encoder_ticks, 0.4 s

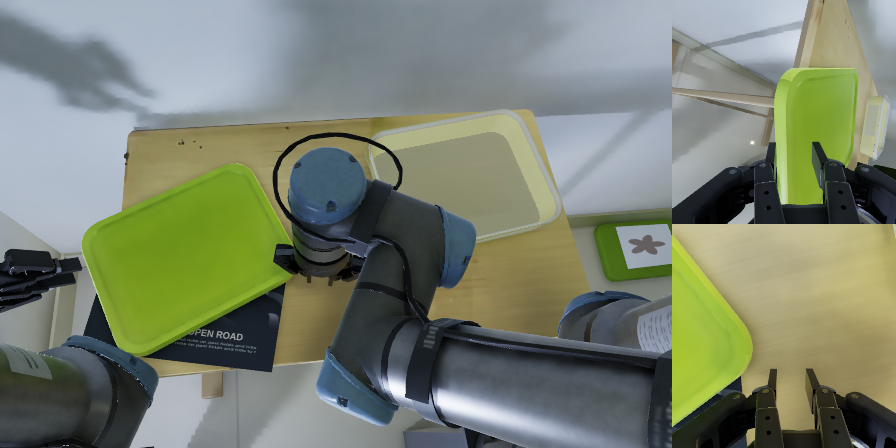R joints -28 -92 -135 -44 90 74, 298 -33 39, 0 -1 -100, -23 -97 1, 28. L joints -24 -94 -142 -75 54 55, 338 349 39, 32 -73 -60, 24 -56 80, 34. Camera 82 4 753, 39 -9 -92, -10 -99 5
1725,1005,515,1551,3069,2892,28,1770,979,430,1192,2660,2679,34

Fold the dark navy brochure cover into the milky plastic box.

1725,1005,515,1552,3069,2892,28,1807,785,476,1100,2593,2843,34
